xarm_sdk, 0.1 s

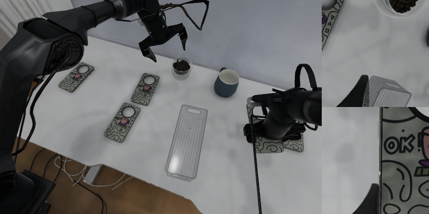R 365 -248 153, 15 -18 -97, 30 -93 22, 79. L 526 115 236, 23 -28 -93, 48 -80 37, 97. Camera 19 -41 713, 51 19 -84, 34 -94 0
right.set_servo_cartesian([364.7, -248.1, 153.5, 167.2, -5.1, 18.8])
right.set_gripper_position(686)
left.set_servo_cartesian([526.2, 115.0, 236.2, 158.6, -2.8, 32.2])
left.set_gripper_position(837)

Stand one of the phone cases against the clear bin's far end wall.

right.set_servo_cartesian([318.7, -233.4, 218.2, 157.6, -13.5, 35.4])
right.set_gripper_position(590)
left.set_servo_cartesian([490.9, 39.2, 265.6, 155.1, 2.7, 32.3])
left.set_gripper_position(850)
